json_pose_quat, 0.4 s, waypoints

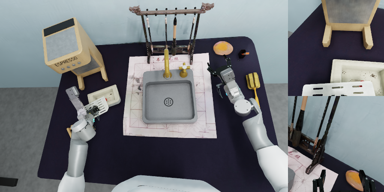R 604 -225 128, 95 30 -8, 31 -88 36, 72. L 363 428 61, 56 32 -76, 50 -87 0, 13. Camera 156 -4 860, 33 17 -93, 7 -99 -16
{"right": {"position": [0.604, -0.225, 0.128], "rotation": [0.023, 0.694, 0.245, 0.676], "gripper": 0.072}, "left": {"position": [0.363, 0.428, 0.061], "rotation": [0.090, -0.907, -0.242, -0.332], "gripper": 0.013}}

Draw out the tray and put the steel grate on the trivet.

{"left": {"position": [0.310, 0.454, 0.058], "rotation": [0.106, -0.896, -0.282, -0.326], "gripper": 0.008}}
